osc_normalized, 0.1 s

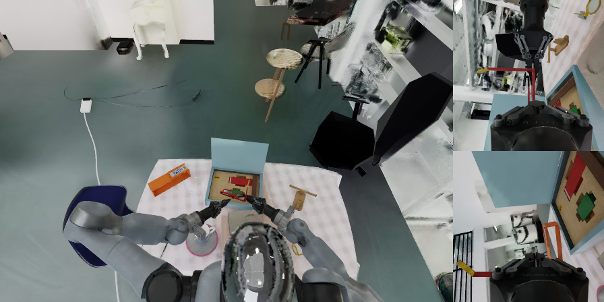R 463 -31 201, 61 78 -12, -24 3 -97, 5. L 432 44 209, 63 -75 -21, -28 4 -96, 0. Camera -114 61 1258, 63 0 -78, 2 -100 1

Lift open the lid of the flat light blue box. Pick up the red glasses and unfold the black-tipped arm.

[-0.001, 0.002, 0.001, 0.000, 0.000, 0.000, 1.00, -0.005, -0.002, -0.004, 0.000, 0.000, 0.000, 1.00]
